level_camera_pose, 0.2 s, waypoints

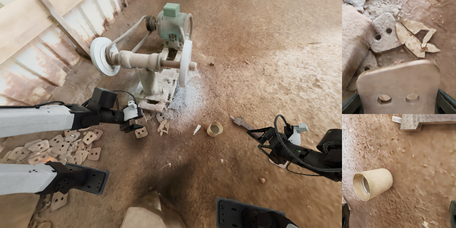R 314 464 78, -34 78 53, 63 60 -49, 97. L -199 475 186, 56 81 17, 24 4 -97, 69. Camera 601, -8 91 41, 100 9 0
R579616270466578553563560451097 L450619296556581517524504403069

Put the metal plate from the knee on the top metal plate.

R568609272457567561556573460098 L459611292570571513518501402051
